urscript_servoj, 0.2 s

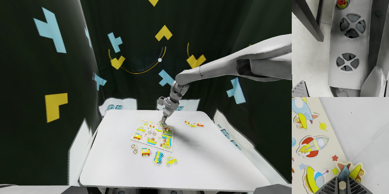R joints 39 -31 -131 -88 106 -50 3, 410 -126 57, 14 15 -98, 75 -66 1, 11. L joints 150 2 0 -146 -14 51 10, -117 216 -151, 24 -1 -97, 12 -99 4, 119. Base. Camera -118 24 598, 86 -1 -51, -1 -100 1
servoj([0.6848, -0.5434, -2.2787, -1.5395, 1.8423, -0.8650, 0.0582]) # right
rq_move(233) # right
servoj([2.6207, 0.0291, -0.0022, -2.5403, -0.2466, 0.8828, 0.1790]) # left
rq_move(3) # left
set_base([0.000, 0.000, 0.0000])

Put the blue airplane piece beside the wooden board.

servoj([0.6685, -0.5098, -2.2550, -1.5425, 1.7970, -0.8688, 0.0899]) # right
rq_move(255) # right
rq_move(1) # left
